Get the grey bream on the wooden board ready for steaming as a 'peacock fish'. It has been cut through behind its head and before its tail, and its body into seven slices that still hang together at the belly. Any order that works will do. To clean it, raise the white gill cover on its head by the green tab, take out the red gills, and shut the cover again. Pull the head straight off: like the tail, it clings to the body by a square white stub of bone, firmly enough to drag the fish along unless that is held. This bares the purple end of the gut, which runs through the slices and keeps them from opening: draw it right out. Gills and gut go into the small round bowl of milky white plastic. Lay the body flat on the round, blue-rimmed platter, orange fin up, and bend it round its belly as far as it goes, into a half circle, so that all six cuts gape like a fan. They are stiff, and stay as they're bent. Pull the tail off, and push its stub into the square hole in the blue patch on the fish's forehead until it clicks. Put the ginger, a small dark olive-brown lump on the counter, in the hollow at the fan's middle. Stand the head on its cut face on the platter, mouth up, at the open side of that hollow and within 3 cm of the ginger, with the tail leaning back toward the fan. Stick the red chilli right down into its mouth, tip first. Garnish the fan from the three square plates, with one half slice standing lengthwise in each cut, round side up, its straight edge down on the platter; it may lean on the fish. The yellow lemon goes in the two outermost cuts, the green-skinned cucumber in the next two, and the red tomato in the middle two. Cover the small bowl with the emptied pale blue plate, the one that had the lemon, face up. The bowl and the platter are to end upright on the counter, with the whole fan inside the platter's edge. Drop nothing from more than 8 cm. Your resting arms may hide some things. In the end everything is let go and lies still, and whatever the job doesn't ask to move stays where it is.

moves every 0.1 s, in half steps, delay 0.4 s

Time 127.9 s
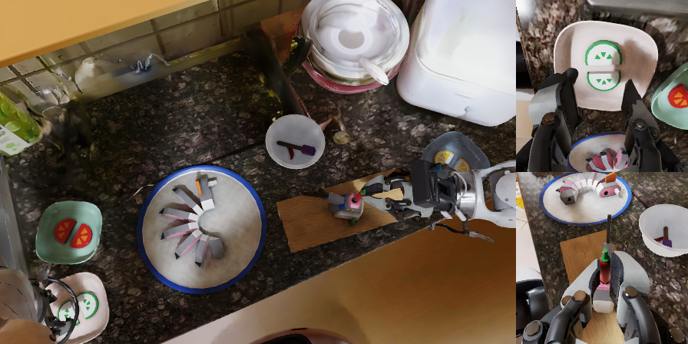C571 R546672298404527508509499600009e643608240 L408685246488599493453500588040e460558232

R501514498
R500508497
hold
hold
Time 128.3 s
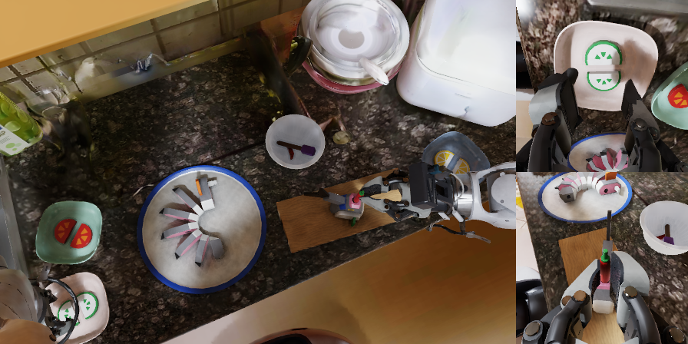C571 R546675298404527508509499600009e642608242 L408685246488599493453500588040e460558232

hold
R501502498500500500514
R501502498500500500512
R510498498500500500510
R518494500
R536486501
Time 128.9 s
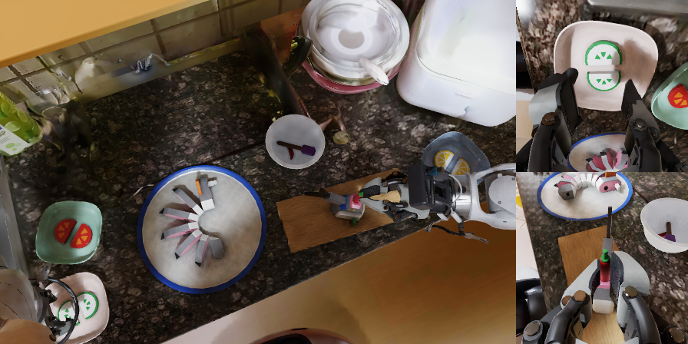C571 R546676298404527508509499600010e642608243 L408685246488599493453500588040e460558232

R550482503
R545486512501502498500
R531492518502502494500
R513500529506502484500
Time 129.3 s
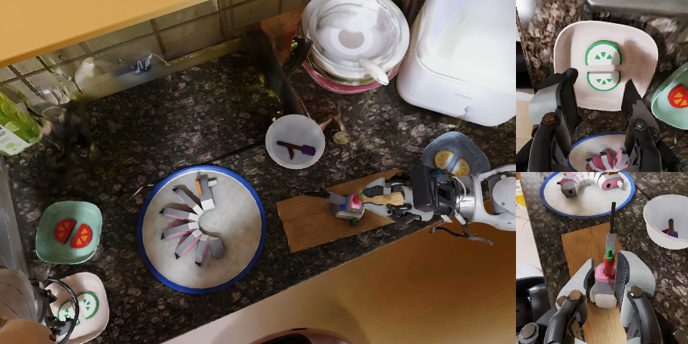C571 R548676297404528507507500600020e642608241 L408685246488599493453500588040e460558232

R501508540506502474500
R489508548507500470500
R482508553507498467500
R478510557507498464500
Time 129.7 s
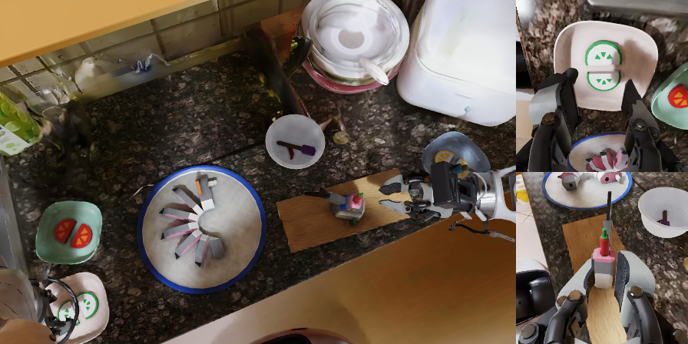C571 R556675299406532508508499600020e644609236 L408685246488599493453500588040e460558232

R477512559508498462500
R478514560508498462500
R480514561507498464500
R480514561507498464500
